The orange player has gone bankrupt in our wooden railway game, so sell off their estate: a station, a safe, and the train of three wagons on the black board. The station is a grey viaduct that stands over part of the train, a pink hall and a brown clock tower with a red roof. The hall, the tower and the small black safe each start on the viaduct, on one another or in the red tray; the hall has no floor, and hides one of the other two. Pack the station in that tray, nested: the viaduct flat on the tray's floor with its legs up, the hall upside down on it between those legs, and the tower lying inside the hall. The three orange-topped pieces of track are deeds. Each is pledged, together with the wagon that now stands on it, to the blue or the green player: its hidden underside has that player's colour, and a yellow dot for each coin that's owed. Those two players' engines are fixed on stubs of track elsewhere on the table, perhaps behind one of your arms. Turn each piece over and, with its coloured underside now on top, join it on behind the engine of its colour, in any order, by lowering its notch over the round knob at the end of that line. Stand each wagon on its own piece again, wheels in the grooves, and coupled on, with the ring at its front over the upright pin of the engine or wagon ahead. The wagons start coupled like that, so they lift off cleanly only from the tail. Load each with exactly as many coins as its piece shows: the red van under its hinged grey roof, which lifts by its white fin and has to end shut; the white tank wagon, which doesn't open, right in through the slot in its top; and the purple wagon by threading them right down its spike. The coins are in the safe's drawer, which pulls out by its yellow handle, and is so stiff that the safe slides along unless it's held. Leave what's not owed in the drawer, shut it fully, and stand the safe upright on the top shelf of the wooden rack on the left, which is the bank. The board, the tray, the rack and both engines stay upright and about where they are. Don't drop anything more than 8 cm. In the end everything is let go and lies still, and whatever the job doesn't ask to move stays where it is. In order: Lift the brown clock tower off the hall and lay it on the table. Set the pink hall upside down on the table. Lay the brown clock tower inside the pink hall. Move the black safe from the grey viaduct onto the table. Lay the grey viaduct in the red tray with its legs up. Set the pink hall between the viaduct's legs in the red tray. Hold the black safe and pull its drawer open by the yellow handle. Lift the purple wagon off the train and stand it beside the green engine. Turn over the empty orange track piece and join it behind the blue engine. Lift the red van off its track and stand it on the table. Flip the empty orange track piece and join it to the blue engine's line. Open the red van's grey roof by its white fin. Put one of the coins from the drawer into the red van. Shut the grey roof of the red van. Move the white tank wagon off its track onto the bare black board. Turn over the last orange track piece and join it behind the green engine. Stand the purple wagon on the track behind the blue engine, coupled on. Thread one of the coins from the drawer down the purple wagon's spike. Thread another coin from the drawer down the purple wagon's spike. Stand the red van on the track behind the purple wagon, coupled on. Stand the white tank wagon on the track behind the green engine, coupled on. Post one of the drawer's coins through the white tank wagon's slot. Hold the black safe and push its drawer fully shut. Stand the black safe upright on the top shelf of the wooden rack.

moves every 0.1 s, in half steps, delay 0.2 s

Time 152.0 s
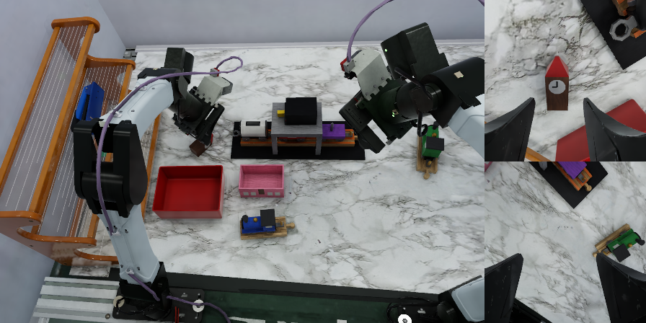C559 R545663358473584546574488566083 L448706391522594525574501433052

R500492509 L502534510
R498492508 L506536505
R498492508 L507536504496500498500
R497492505 L507534504
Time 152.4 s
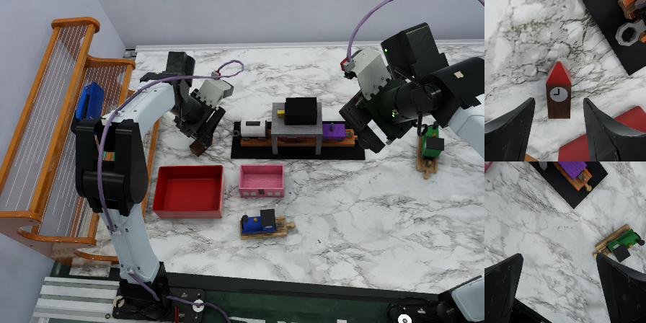C559 R544662358472584546574488566083 L448709392522594526573502432052

R500494504 L508534502
R500494504 L509532500
R500494504 L507528499
R498494504 L509522500
